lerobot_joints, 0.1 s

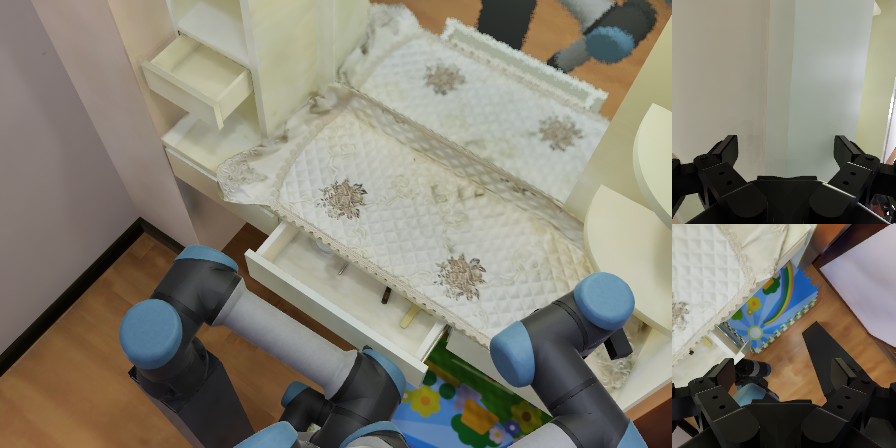R joints -205 -116 117 -90 -89 17, 332 -310 310, -1 2 -100, -67 -74 -1, 85. L joints -262 19 96 -203 48 170, 344 8 -132, 66 5 75, -75 4 66, 85. Camera -157 -233 1422, 40 29 -87, 58 -81 0
{"right_j1.pos": -205.1, "right_j2.pos": -115.6, "right_j3.pos": 116.5, "right_j4.pos": -89.5, "right_j5.pos": -89.1, "right_j6.pos": 16.5, "right_grip.pos": 100, "left_j1.pos": -261.9, "left_j2.pos": 18.9, "left_j3.pos": 96.5, "left_j4.pos": -202.7, "left_j5.pos": 48.2, "left_j6.pos": 169.6, "left_grip.pos": 100}

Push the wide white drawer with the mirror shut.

{"right_j1.pos": -205.1, "right_j2.pos": -115.6, "right_j3.pos": 116.5, "right_j4.pos": -89.5, "right_j5.pos": -89.1, "right_j6.pos": 16.5, "right_grip.pos": 100, "left_j1.pos": -258.9, "left_j2.pos": 17.6, "left_j3.pos": 96.6, "left_j4.pos": -199.1, "left_j5.pos": 48.1, "left_j6.pos": 165.8, "left_grip.pos": 100}
